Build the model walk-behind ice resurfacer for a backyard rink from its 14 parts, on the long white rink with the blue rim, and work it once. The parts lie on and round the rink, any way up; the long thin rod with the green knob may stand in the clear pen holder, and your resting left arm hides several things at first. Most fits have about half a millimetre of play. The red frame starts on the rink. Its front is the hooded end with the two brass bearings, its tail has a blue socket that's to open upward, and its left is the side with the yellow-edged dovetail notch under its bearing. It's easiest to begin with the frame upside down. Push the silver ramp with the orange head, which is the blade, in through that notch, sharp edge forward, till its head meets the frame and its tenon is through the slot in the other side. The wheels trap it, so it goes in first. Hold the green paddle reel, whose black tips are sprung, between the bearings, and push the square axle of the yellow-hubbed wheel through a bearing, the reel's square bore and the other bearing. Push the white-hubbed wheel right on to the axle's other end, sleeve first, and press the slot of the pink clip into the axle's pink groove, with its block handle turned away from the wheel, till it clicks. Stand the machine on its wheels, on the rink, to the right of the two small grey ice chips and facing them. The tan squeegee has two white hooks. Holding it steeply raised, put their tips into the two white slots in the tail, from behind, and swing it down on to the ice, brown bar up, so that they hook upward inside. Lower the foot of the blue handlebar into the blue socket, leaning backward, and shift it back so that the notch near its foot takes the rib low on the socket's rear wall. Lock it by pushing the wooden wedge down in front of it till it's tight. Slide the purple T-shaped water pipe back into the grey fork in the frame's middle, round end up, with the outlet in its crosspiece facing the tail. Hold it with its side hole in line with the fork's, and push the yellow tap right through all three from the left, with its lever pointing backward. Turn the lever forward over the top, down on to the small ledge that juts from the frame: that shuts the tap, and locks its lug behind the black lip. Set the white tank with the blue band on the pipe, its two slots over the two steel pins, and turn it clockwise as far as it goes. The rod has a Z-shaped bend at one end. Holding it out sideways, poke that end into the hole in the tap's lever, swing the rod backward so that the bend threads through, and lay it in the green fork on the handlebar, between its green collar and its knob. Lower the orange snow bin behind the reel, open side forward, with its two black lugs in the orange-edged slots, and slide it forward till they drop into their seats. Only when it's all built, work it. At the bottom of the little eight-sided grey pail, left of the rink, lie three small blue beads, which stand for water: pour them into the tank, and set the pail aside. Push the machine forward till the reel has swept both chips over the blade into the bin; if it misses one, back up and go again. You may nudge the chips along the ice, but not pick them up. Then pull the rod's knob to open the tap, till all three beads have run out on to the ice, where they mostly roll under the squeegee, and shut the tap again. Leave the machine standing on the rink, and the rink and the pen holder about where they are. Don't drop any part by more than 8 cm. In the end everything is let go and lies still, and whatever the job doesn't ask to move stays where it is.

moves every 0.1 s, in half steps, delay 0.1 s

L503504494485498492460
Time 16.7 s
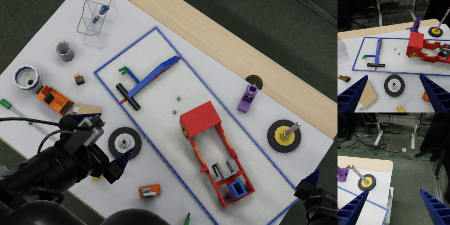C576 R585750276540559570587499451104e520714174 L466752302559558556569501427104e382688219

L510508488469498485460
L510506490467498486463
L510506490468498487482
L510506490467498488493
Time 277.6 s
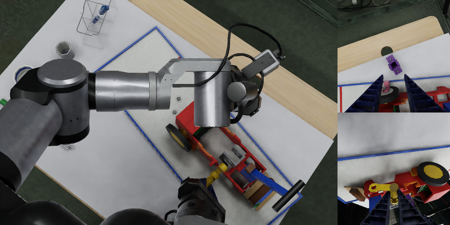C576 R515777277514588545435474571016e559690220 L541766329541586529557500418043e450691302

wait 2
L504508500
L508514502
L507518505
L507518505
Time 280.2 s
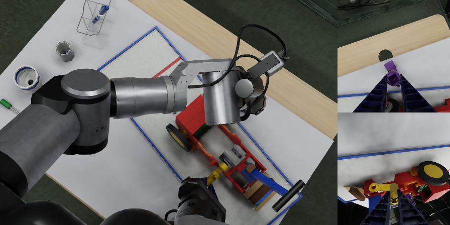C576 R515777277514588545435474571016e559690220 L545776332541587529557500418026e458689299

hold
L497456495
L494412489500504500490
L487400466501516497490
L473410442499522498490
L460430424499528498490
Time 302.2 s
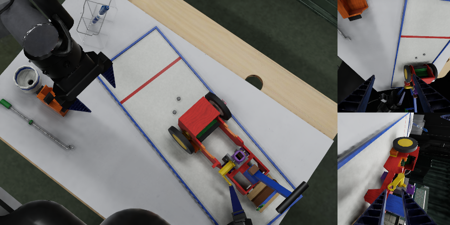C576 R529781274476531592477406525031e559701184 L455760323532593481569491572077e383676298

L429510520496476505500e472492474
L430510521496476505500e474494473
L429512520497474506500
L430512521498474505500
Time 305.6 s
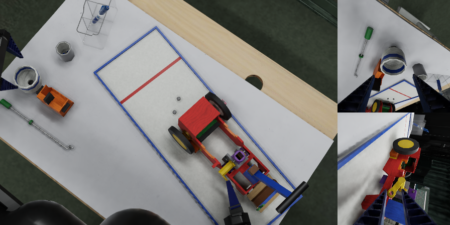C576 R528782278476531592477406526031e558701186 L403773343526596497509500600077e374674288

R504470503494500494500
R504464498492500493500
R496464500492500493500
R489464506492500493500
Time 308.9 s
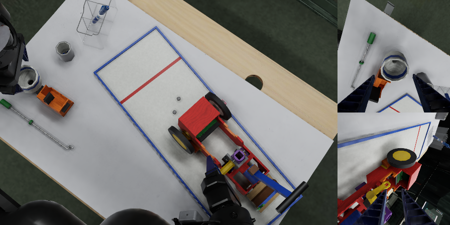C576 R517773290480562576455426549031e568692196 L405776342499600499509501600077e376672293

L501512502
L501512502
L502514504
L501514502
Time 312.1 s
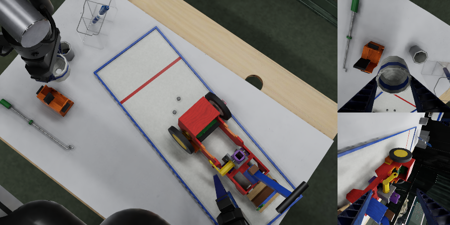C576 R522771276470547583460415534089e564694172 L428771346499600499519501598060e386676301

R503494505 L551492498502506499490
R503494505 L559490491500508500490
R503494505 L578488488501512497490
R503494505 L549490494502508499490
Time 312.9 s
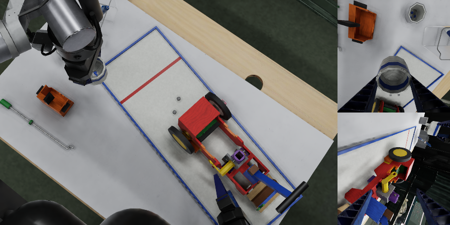C576 R523771276471546584460414533089e564694172 L451767342499600500530501595060e398681306

L550490487502508499490
L559488482500510500490
L573486475499512498490
L546490484502508499490
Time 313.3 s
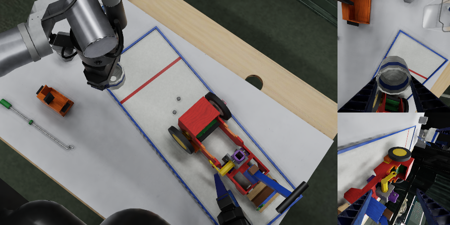C576 R523770277471546584460414533089e564694172 L463765339499600500536501593060e404684307

L548490484502510499490
L557488479500510500490
L571484476499512498490
L544490485500508500490
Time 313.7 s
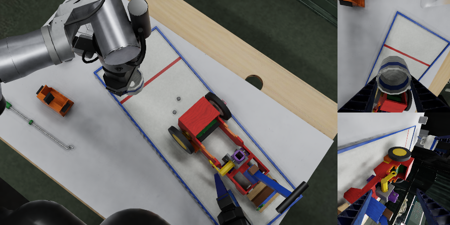C576 R523770277471546584460414533089e564694172 L474762334500600500542500591060e412686309

L544492485502508499490
L555490480503510501490
L570486474500512500490
L544490485500506500490
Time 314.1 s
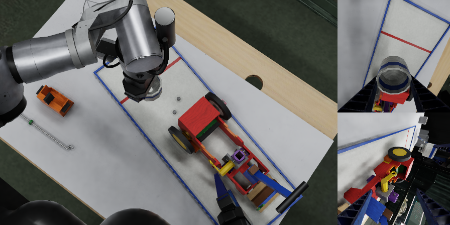C576 R523770277471546584460414533089e564694172 L485760330500600500548500588060e421687310

L543490486502506499490
L554490478500510500490e547488507
L569486472500512500490e558484507
L543490486503508501490
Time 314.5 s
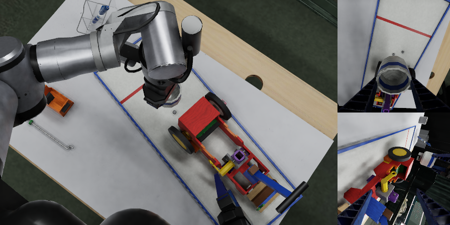C576 R523770277471546584460414533089e564694172 L496758326500600500553500585060e430686311

L542492482502508499490
L552490475500508500490
L566486467500512500490
L541490483500508500490
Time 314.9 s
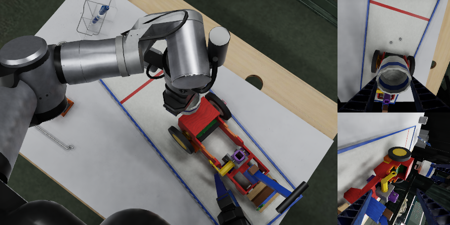C576 R523770277471546584460414533089e564694172 L506756321500600500559500581060e440684310

L539490479500508500490e535482502
L548488467500508500490e545480499
L562484458502512499490
L538492473502508499490
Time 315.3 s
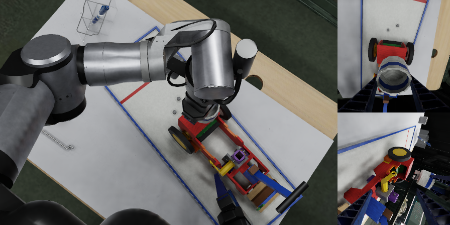C576 R523770277471546584460414533089e564694172 L516754315500600500564500577060e449682309

L530492468502508499490
L537490455500510500490
L546486446500512500490
L530490466500506500490
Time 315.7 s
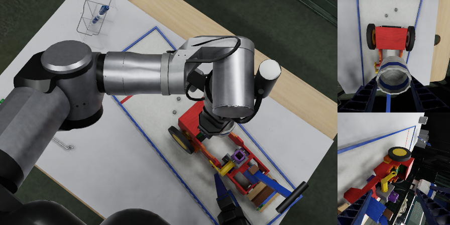C576 R523770277471546584460414533089e564694172 L524752306500600500569500572060e456681307

L521496471500504500490e520484499
L516502471e520484499
L518502474502504499490
L515502476502504499490
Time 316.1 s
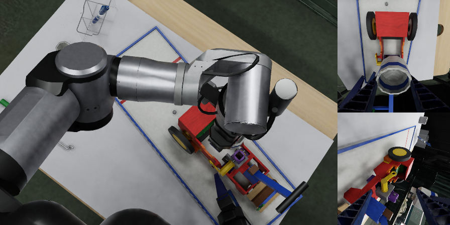C576 R523770277471546584460414533089e564694172 L529751299500600500571500570060e461679305

L512500480
L510500485500504500490
L509500486e512486501
L508500489e508484502
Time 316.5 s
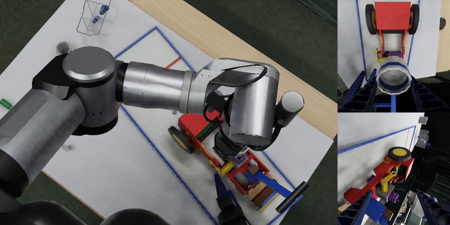C576 R523770277471546584460414533089e564694172 L531751295500600500572500569060e464678303

L506500494
L507500492
L508500489
L503500494
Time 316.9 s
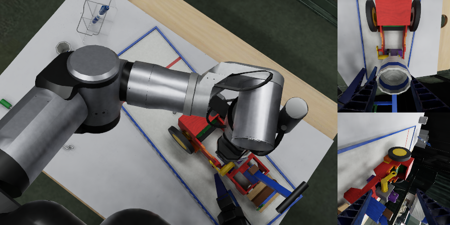C576 R523770277471546584460414533089e564694172 L532751294500600500573500569060e465677303

hold
hold
hold
L502502499498516496490
L502506499495530491490
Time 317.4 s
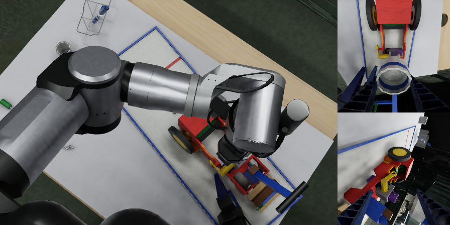C576 R523770277471546584460414533089e564694172 L532751293501600500574499567060e465677303

L498508501495532491490
L497508499495532491490
L499508498494532489490
L499508498495532491490
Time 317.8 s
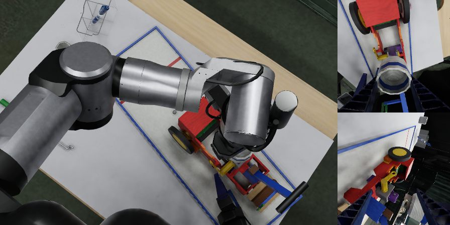C576 R523770277471546584460414533089e564694172 L533753293507600496588496547060e462678305

L499508498495530491490
L500508500494530489490
L496508502494532492490
L500506500494532492490
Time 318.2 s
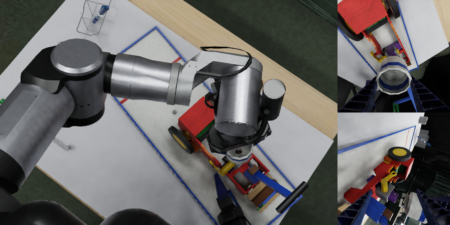C576 R523770277471546584460414533089e564694172 L532754293512599490597490524060e458679307

L501504502497516495490
hold
hold
hold
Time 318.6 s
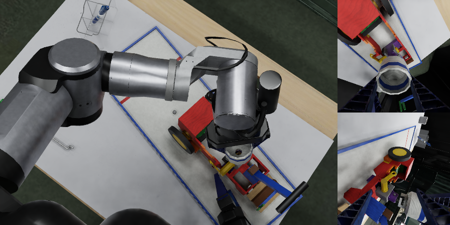C576 R523770277471546584460414533089e564694172 L532755293514598486598488514060e457679307

L501500502
L501502502
L501506502
L499508503
L498508501
L499508498
L501506497
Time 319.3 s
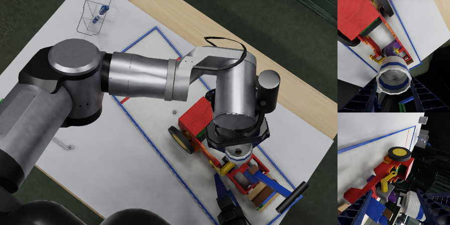C576 R523770277471546584460414533089e564694172 L532756293514598486598488514060e457679307

L503504496501498502490
L504502495
L504500495504500503490
L505502497508500507490
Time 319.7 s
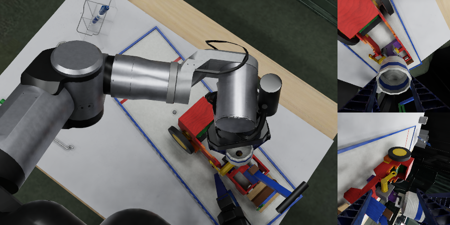C576 R523770277471546584460414533089e564694172 L533757292514598487598488515060e459679306

L506502494510500510490
L506500494510500510490
L506502494512500510490
L506502494512502510490
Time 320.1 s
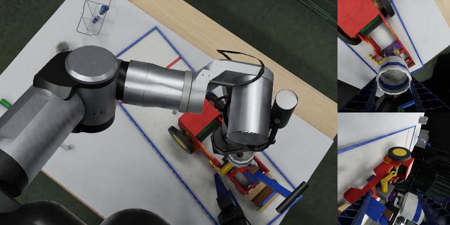C576 R523770277471546584460414533089e564694172 L534757291507600494599494515060e464678303

L506502494511502512490
L503504496506500508490
L502506499
L498510501
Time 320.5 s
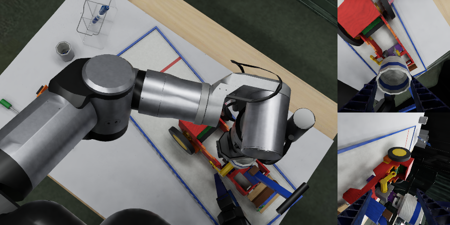C576 R523770277471546584460414533089e564694172 L535758290501600500599499514060e470677300

L500510500
L500510500
L500510500
L498512501
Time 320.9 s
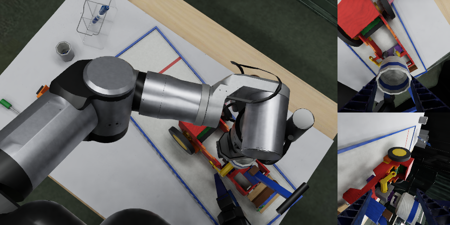C576 R523770277471546584460414533089e564694172 L535759290501600500599499514060e470677299

L500510500
L500510500e502494504
L500510500e502492504
L499506503
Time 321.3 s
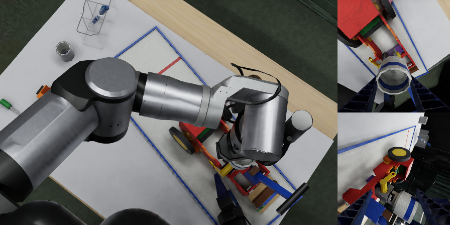C576 R523770277471546584460414533089e564694172 L535761290501600500599499514060e470677299

L500500500
hold
hold
hold
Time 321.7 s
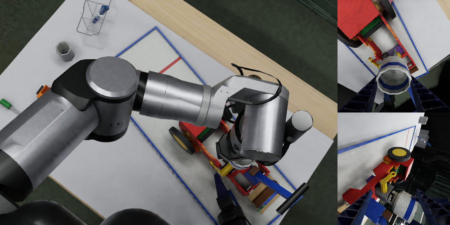C576 R523770277471546584460414533089e564694172 L535761290501600500599499514060e471676299

L500500500500508500490
L500502500500514500490
L500502500500526500490
L500500500500536500490
L500500500500538500490
